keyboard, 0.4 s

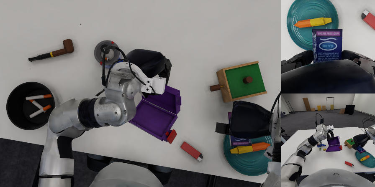R 263 619 -31, 22 95 -21, -98 21 -7, 49, tips -21 51 120, -23 115 120, -53 46 56. L 47 558 70, 36 79 -49, 57 23 79, 3, tips 4 79 120, 10 98 119, 51 52 62. Camera 751, 0 99 10, 100 0 0

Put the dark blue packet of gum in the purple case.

R> x47 L> d28 f23 s29 i9 e10 j8 x3
